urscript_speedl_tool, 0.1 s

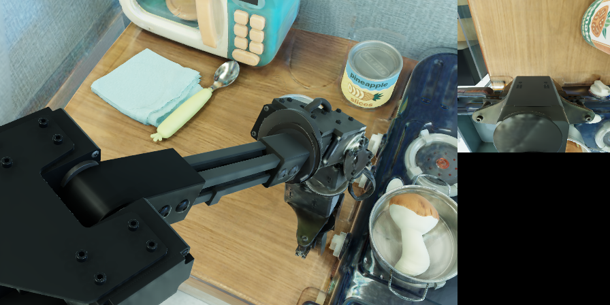R 94 543 242, 4 99 -10, 48 7 87, 25. Camera 594, 0 85 53, 100 0 0

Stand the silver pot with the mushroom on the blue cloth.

speedl(in_tool([-0.041, -0.023, -0.147, -0.19, -0.03, 1.05]), a=5)
rq_move(125)
